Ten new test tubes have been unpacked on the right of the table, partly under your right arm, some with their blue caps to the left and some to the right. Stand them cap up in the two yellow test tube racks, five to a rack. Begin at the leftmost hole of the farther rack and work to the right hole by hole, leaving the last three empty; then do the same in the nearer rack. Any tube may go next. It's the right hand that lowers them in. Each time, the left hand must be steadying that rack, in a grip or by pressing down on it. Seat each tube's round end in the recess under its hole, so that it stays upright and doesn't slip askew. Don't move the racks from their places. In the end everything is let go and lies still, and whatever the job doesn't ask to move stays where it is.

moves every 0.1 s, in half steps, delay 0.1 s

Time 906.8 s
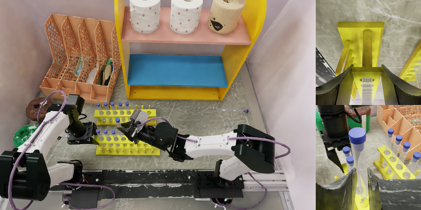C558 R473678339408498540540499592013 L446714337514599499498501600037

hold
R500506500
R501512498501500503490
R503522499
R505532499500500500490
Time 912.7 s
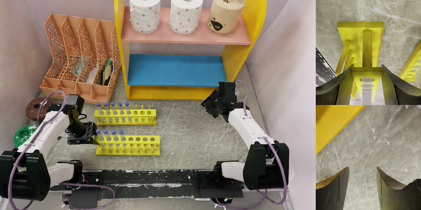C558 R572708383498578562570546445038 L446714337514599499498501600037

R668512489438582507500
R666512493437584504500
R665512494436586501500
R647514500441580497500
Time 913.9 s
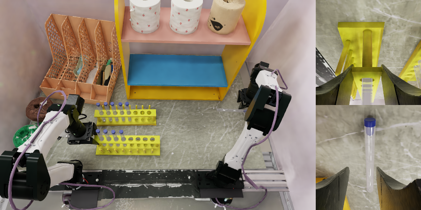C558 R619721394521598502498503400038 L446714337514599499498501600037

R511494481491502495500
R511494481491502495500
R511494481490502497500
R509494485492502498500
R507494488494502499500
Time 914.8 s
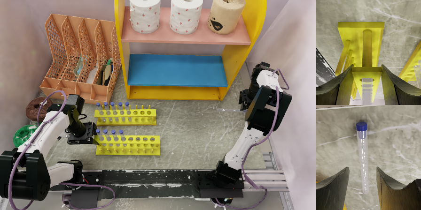C558 R621720391523597498497499400038 L446714337514599499498501600037

hold
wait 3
R486504503503496514500
R475508503505494526500
R471518506505494534500
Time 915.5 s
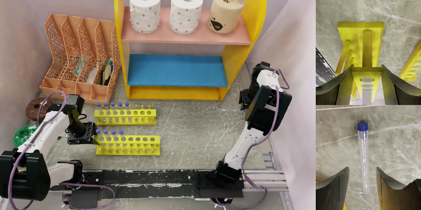C558 R621720391522598499497499400038 L446714337514599499498501600037

R470526507505492538500
R474536508505492534500
R477542507506492529500
R484538504505494519500
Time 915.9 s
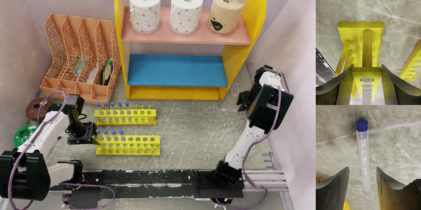C558 R619725391508600499497499400038 L446714337514599499498501600037

R488538504504496512500
R487532499502496508500
R485530491499496509500
R483524490499494509500
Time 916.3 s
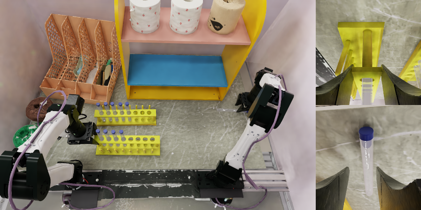C558 R619729393504600500497501400038 L446714337514599499498501600037

R483518490499496509500
R485516491500496507500
R486514489500496507500
R484514488499496506500
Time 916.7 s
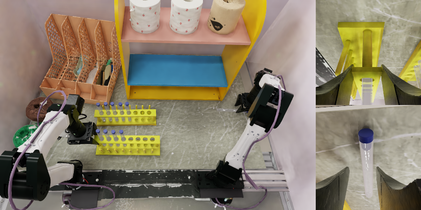C558 R619730393504600500497500400038 L446714337514599499498501600037

R486512489499496506500
R486508492499496506500
R492504498
R496500500
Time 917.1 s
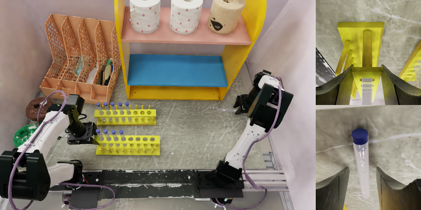C558 R617731391502600499498499400038 L446714337514599499498501600037

hold
hold
hold
hold
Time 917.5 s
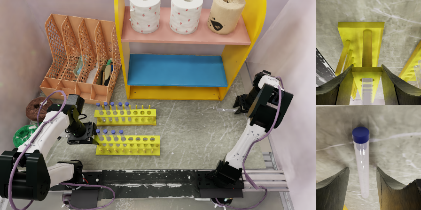C558 R617731391501600500499500400038 L446714337514599499498501600037

R500500500500500500462
R500500500500500500462
R500500500500500500474
R500500500500500500488
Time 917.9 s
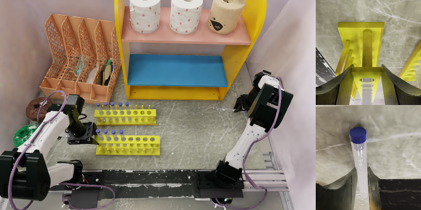C558 R617731391501600500499500400013 L446714337514599499498501600037

R500500500500500500488
R500500500500500500488
R499486497
R496474495499498502490
R484444500510486499490
R472412504522476495490
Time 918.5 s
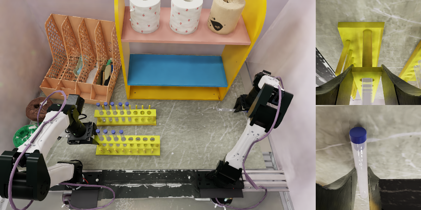C558 R616731391500600499499499400013 L446714337514599499498501600037

R433386502544458489490
R400368496561444483490
R365372491570434481490
R352382497575428480490
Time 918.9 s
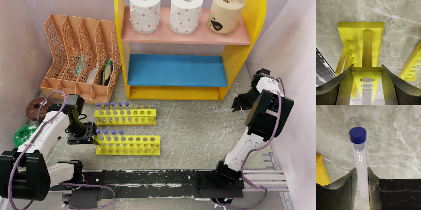C558 R610722387502600509512509401013 L446714337514599499498501600037

R351400503573428479490
R351410503573428479490
R349412507573428479490
R348410511576428478490
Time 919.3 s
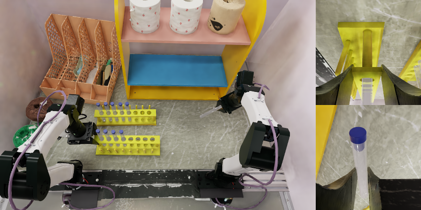C558 R582706381499590544553537424013 L446714337514599499498501600037

R346406512578430479490
R345404513580430480490
R347402510583434482490
R347398506585436484490
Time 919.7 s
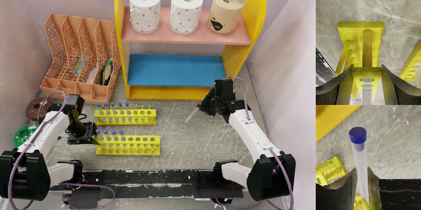C558 R556696377482573566579550466013 L446714337514599499498501600037

R346394496587438487490
R343386489590440491490
R344382476593444498490
R343378466592446502490
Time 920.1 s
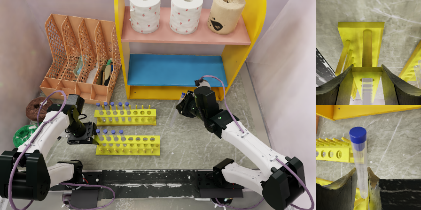C558 R531688371458552575587547516013 L446714337514599499498501600037

R345372451595452509490
R348364443596454516490
R351374429594458519490
R358386419588460521490
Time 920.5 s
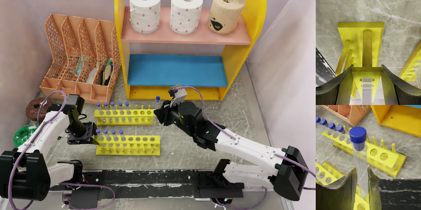C558 R506679358433525570574531559013 L446714337514599499498501600037

R374406414579464520490
R390416415571466522490
R425444438554474519490
R451470457539480517490
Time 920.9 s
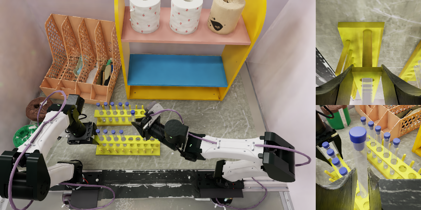C558 R487676344418507557557510581013 L446714337514599499498501600037

R479494480522490511490
R490512489510496506490
R495498492505498508490
R492482493504498512490
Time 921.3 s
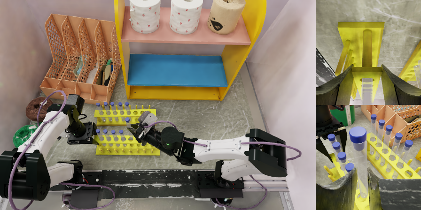C558 R483681341414503552552498586013 L446714337514599499498501600037

R491466492505496515490
R491460492505496515490
R491464492505496515490
R491464492503498514490
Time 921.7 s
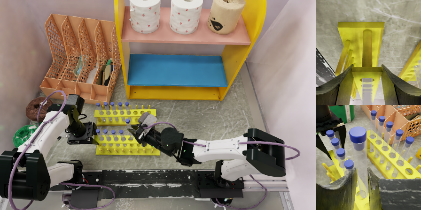C558 R483683340414504552551497586013 L446714337514599499498501600037

R492466493503498514490
R494472494503498511490
R497478498502500508490
R497486501
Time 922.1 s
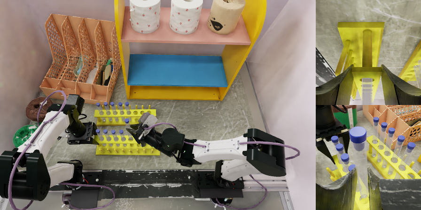C558 R482680339414500551551498586013 L446714337514599499498501600037

R499492502
R500496500
hold
hold
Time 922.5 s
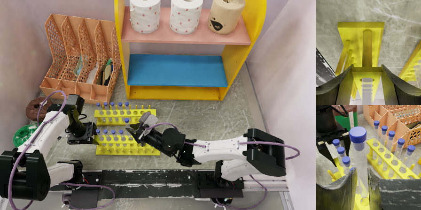C558 R482679339414498550550499586013 L446714337514599499498501600037

R500504500
R502510501501500503490
R503522499
R504534500498500499490
R505540499
R505532499499500495490
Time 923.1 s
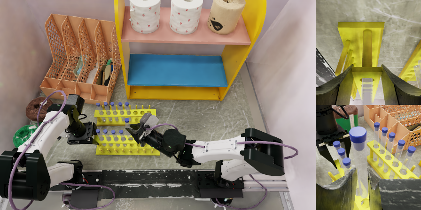C558 R481679339414496550550500586013 L446714337514599499498501600037

R504520500
R504520500
R503522499
R504524500499500495490
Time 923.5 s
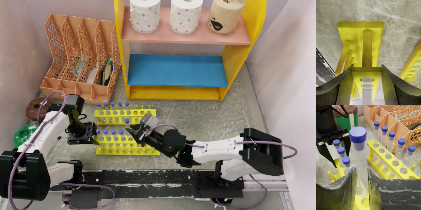C558 R482679339414495550550500586013 L446714337514599499498501600037

R503530499498500492490
R500530500498500492490
R496528502498500492490
R493528503499500495490
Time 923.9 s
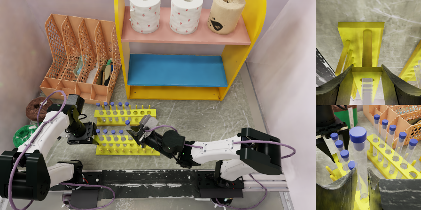C558 R482683339414498550550499586013 L446714337514599499498501600037

R495534501500500500490
R497536501501500505490
R502550501502500508490
R503550499503500511490
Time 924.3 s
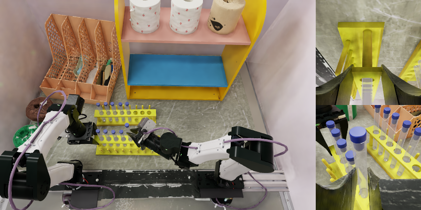C558 R481691339414502550550498586013 L446714337514599499498501600037

R500546500503500511490
R500540500503500511490
R500524500503500511490
R500514500502500508490
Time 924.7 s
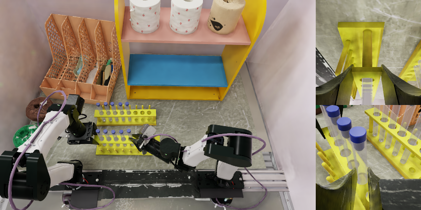C558 R482703339414502550550498586014 L446714337514599499498501600037

R501512498
R500504500
R500502500
hold
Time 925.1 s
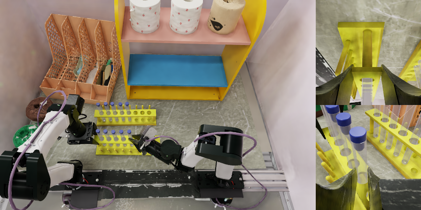C558 R482704339413500550550499586014 L446714337514599499498501600037

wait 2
R502504501499500497526
R502506501499500497526
R509508496499500495523
R517508491497500489500
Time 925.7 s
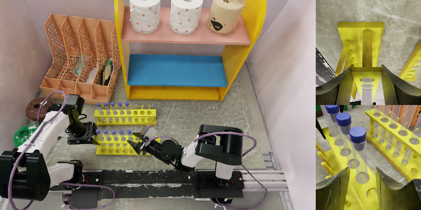C558 R482704339413500550550499587037 L446714337514599499498501600037

R529498468497488486500 L498500499500500500534
R538478446495474485500 L498502499500500500534
R535458446492450490500 L500500500500500500530
R525456452487428490500 L501492503
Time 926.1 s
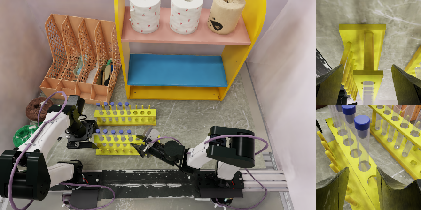C558 R487703335411504545545498589038 L446715336514599499498502600068

R526460488487428490500 L496482495497502501500
R532464512487432487500 L492474486493502500500
R535440535491446495500 L487450483493504500500
R538410553498460503500 L482428480491506499500
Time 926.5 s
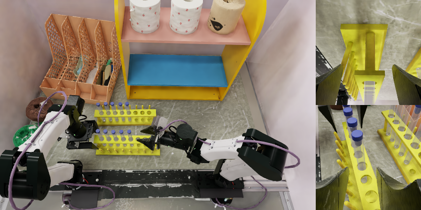C558 R493694339403506523523502597038 L446714336514599497499503600069

R537408555503474507500 L474400489496506500500
R533418550506482506500 L468384495497506498500
R521434531504486505500 L461386514498506499500
R512444523505492503500 L459398529500504500500
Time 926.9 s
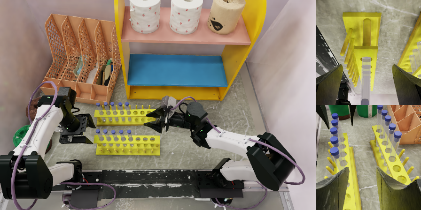C558 R499682351401502516516501599038 L442701338514599499499501600069

R505458510503494502500 L462428536
R502468504 L467448539497504501500
R501472503 L477466530498502499500
R502474504 L482474522
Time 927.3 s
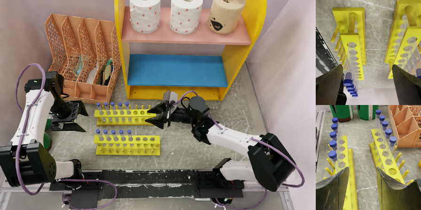C558 R499680352401502513513501599038 L436691346514599500498500600069

R501472505 L490480508
R501470505 L495482501
R501472505504500505500 L498486496
R502482504 L498486496
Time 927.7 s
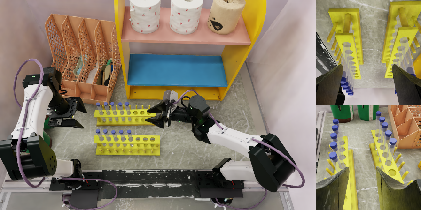C558 R499678352401501513513501599038 L434690349514599499499501600069

R502496501 L498486496
L498486496
L497488498
L497492498
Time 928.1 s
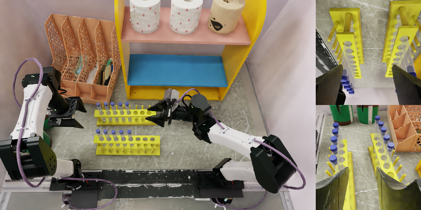C558 R500676353401500513513500599038 L434689349514599499499501600069

L499496497
hold
hold
hold
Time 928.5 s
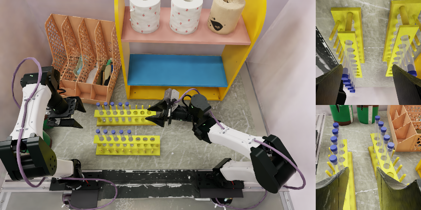C558 R500676353401500513513500599038 L434688348514599499499501600069

hold
hold
hold
R500504500
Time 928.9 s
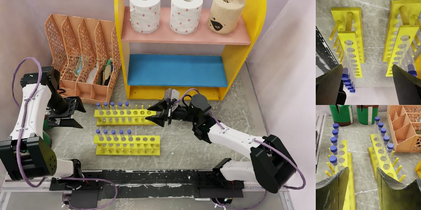C558 R500676353401499513513499599038 L434688348514599499499501600069

R500504500
R500504500
R500504500
R500504500
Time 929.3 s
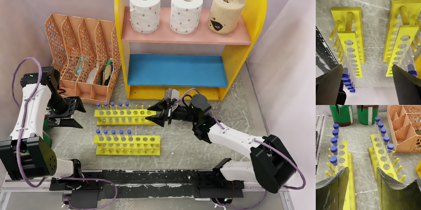C558 R500676353401499513513499599038 L434688348514599499499501600069

R500504500
hold
hold
hold
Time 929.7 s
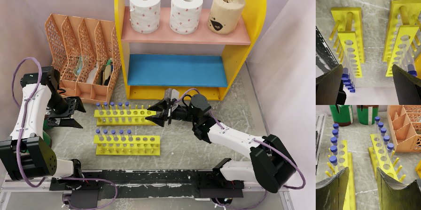C558 R500676353401499513513500599038 L434688348514599499499501600069

hold
hold
hold
hold
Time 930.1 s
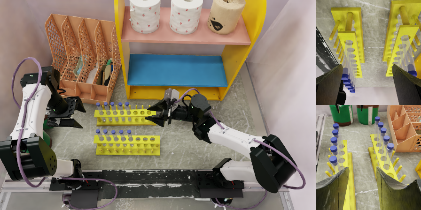C558 R500676353401499513513500599038 L434688348514599499499501600069

done
